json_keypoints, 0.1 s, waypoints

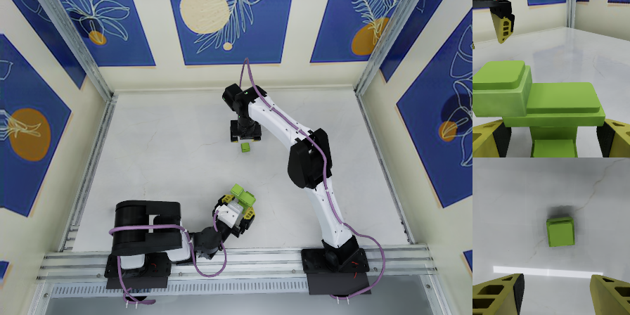R 414 -39 90, 14 2 -99, 4 -100 -1, 49. L 167 -21 90, 80 -59 -13, -60 -80 -1, 63. Camera -112 -6 851, 51 0 -86, -2 -100 -1
{"right": {"points": [396.9, -40.6, 208.8, 412.2, -4.1, 90.4, 415.1, -73.2, 89.6]}, "left": {"points": [71.7, 49.8, 105.3, 142.4, -54.5, 89.6, 192.0, 11.9, 90.8]}}

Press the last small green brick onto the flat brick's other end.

{"right": {"points": [413.2, -44.3, 206.4, 422.8, -5.4, 88.1, 433.5, -74.2, 86.8]}, "left": {"points": [71.9, 50.3, 105.1, 145.2, -50.7, 90.2, 189.8, 9.1, 90.9]}}
